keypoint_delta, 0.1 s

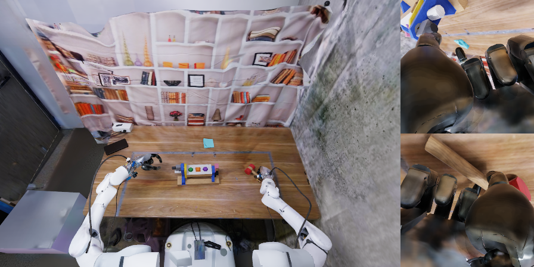R 415 1267 648, -40 82 40, -68 1 -73, 16, tips 44 -153 236, 46 -178 234, 36 -146 143, 59 -145 137, 72 -151 119. L -232 1108 627, 74 67 -6, -4 13 99, 31, tips -44 153 224, -44 196 223, -21 159 126, 2 160 127, 18 171 111. Camera 1289, 1 78 62, 100 -2 0

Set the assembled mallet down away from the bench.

R500506499490500489512500513i500500500m500500500 L500500500500500505500499496t500500500
